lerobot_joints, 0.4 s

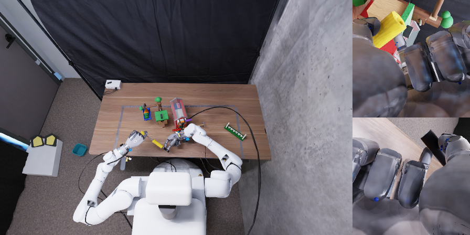R joints -29 -37 -51 -110 7 -37 57, 317 67 94, -83 39 -40, -52 -27 81, 14, tips -53 -151 231, -51 -173 231, -28 -145 135, -6 -146 132, 13 -153 122. L joints 106 51 -24 -124 89 -14 36, 404 233 205, 80 -5 -60, 47 -57 68, 21, tips -68 152 215, -69 183 217, -37 152 123, -16 154 122, 3 162 113. Camera -103 -32 1455, 46 2 -89, 1 -100 -2
{"right_j1.pos": -29.0, "right_j2.pos": -36.6, "right_j3.pos": -50.9, "right_j4.pos": -109.8, "right_j5.pos": 6.7, "right_j6.pos": -37.1, "right_j7.pos": 56.7, "right_grip.pos": 14, "right_thumb_x.pos": -53.1, "right_thumb_y.pos": -150.9, "right_thumb_z.pos": 231.0, "right_index_x.pos": -51.2, "right_index_y.pos": -172.7, "right_index_z.pos": 231.5, "right_middle_x.pos": -27.8, "right_middle_y.pos": -145.1, "right_middle_z.pos": 135.3, "right_ring_x.pos": -6.3, "right_ring_y.pos": -146.4, "right_ring_z.pos": 131.6, "right_little_x.pos": 12.8, "right_little_y.pos": -152.7, "right_little_z.pos": 122.5, "left_j1.pos": 105.6, "left_j2.pos": 50.6, "left_j3.pos": -24.2, "left_j4.pos": -124.5, "left_j5.pos": 89.1, "left_j6.pos": -14.3, "left_j7.pos": 35.7, "left_grip.pos": 22, "left_thumb_x.pos": -67.7, "left_thumb_y.pos": 152.1, "left_thumb_z.pos": 215.4, "left_index_x.pos": -68.7, "left_index_y.pos": 183.1, "left_index_z.pos": 217.5, "left_middle_x.pos": -36.6, "left_middle_y.pos": 151.7, "left_middle_z.pos": 123.2, "left_ring_x.pos": -15.8, "left_ring_y.pos": 154.2, "left_ring_z.pos": 121.6, "left_little_x.pos": 3.3, "left_little_y.pos": 161.7, "left_little_z.pos": 113.4}

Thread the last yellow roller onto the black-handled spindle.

{"right_j1.pos": -29.0, "right_j2.pos": -36.6, "right_j3.pos": -50.9, "right_j4.pos": -109.8, "right_j5.pos": 6.7, "right_j6.pos": -37.1, "right_j7.pos": 56.7, "right_grip.pos": 0, "right_thumb_x.pos": -53.3, "right_thumb_y.pos": -150.6, "right_thumb_z.pos": 231.1, "right_index_x.pos": -51.1, "right_index_y.pos": -172.5, "right_index_z.pos": 231.4, "right_middle_x.pos": -27.8, "right_middle_y.pos": -145.1, "right_middle_z.pos": 135.2, "right_ring_x.pos": -6.3, "right_ring_y.pos": -146.4, "right_ring_z.pos": 131.6, "right_little_x.pos": 12.8, "right_little_y.pos": -152.7, "right_little_z.pos": 122.5, "left_j1.pos": 105.9, "left_j2.pos": 49.3, "left_j3.pos": -21.2, "left_j4.pos": -125.8, "left_j5.pos": 91.5, "left_j6.pos": -12.3, "left_j7.pos": 34.9, "left_grip.pos": 0, "left_thumb_x.pos": -67.9, "left_thumb_y.pos": 151.7, "left_thumb_z.pos": 215.6, "left_index_x.pos": -68.5, "left_index_y.pos": 182.6, "left_index_z.pos": 217.3, "left_middle_x.pos": -36.6, "left_middle_y.pos": 151.7, "left_middle_z.pos": 123.2, "left_ring_x.pos": -15.9, "left_ring_y.pos": 154.3, "left_ring_z.pos": 121.5, "left_little_x.pos": 3.3, "left_little_y.pos": 161.8, "left_little_z.pos": 113.4}
